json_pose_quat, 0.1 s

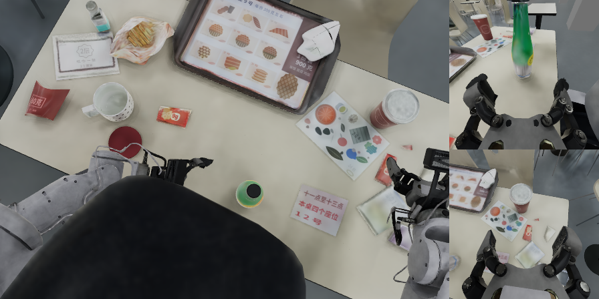R 461 -349 205, 80 20 -57, 25 -97 1, 120. L 222 35 103, 30 -94 -17, -95 -31 0, 120. Camera 186 -19 1031, 15 7 -99, 43 -90 0
{"right": {"position": [0.461, -0.349, 0.205], "rotation": [0.054, -0.879, -0.116, -0.460], "gripper": 0.120}, "left": {"position": [0.222, 0.035, 0.103], "rotation": [0.378, 0.619, -0.450, 0.521], "gripper": 0.120}}

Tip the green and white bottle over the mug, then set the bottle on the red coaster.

{"left": {"position": [0.228, 0.018, 0.096]}}
